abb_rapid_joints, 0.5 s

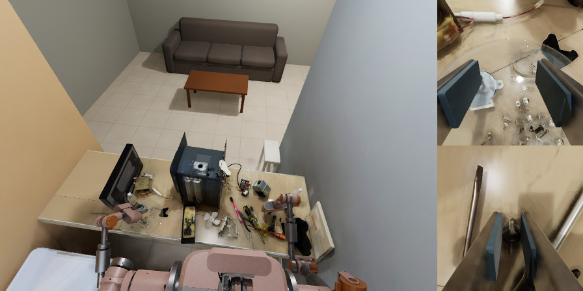R joints 126 -93 -90 -77 -1 103 -10, 515 -275 14, 17 3 -99, 19 -98 0, 15. L joints -78 -68 65 -120 -55 80 37, 432 537 86, 59 -36 -72, -51 -86 1, 47. Camera -68 56 1307, 66 3 -75, 7 -100 2
T_ROB_R: MoveAbsJ [125.6,-92.8,-89.8,-76.9,-0.8,102.9,-9.7], vmax, fine, tool0;
T_ROB_R: g_MoveTo 15.2;
T_ROB_L: MoveAbsJ [-78.1,-68.4,65.1,-119.7,-54.6,80.2,36.9], vmax, fine, tool0;
T_ROB_L: g_MoveTo 46.8;

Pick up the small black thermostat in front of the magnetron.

T_ROB_R: MoveAbsJ [125.6,-92.6,-89.9,-76.9,-0.7,102.9,-9.6], vmax, fine, tool0;
T_ROB_R: g_MoveTo 30.2;
T_ROB_L: g_MoveTo 46.1;
